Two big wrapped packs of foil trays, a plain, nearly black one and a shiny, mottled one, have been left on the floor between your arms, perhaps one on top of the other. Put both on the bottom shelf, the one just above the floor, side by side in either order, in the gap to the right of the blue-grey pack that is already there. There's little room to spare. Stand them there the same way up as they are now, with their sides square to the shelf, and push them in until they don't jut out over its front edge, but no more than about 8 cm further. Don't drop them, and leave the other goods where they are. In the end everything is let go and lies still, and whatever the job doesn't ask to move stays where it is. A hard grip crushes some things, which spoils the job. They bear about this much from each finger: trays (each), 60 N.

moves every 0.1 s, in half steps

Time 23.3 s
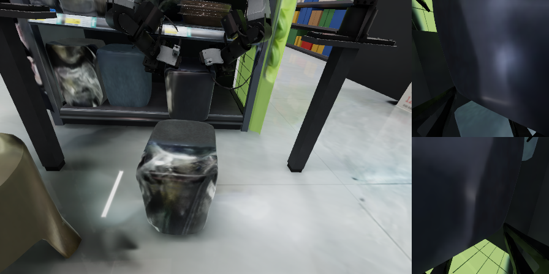C532 R510551460452561563464421549077 L466551456536561571476579444080

R492536484488490501500 L505540488490508502500
R491534482488490501500 L507540486490508502500
R491534482488490501500 L507540486490508502500
R491534482488490501500 L506540484490508502500
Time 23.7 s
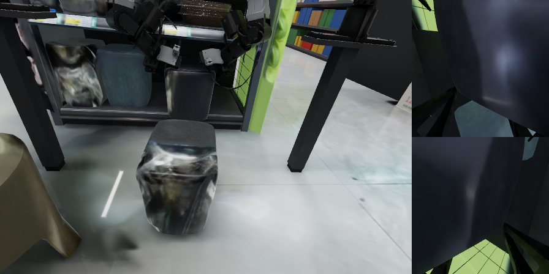C532 R509551461452561563465421549077 L466551456535561571476579444080

R491532480490490501500 L506540484490508502500
R491532480490490501500 L506540484490508502500
R493532479489490499500 L506540484490508502500
R493532479489490499500 L508540483490510502500
R493532479489490499500 L508540483490510502500
R493532479489490499500 L508540483490510502500
R493532479489490499500 L508540483490510502500
R493532479489490499500 L508540483490510502500
R493530479490490501500 L508540483490510502500
R493530479490490501500 L508540483490510502500
R500500500500500500500 L500500500500500500500
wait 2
L501504498
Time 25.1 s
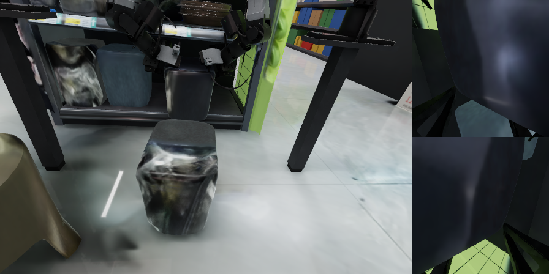C532 R509551461452561563465420549077 L466551456535560572477580445080

L501504496
L501504496
R516498500 L484502496
R531494500 L471498493
R541494500 L463498493
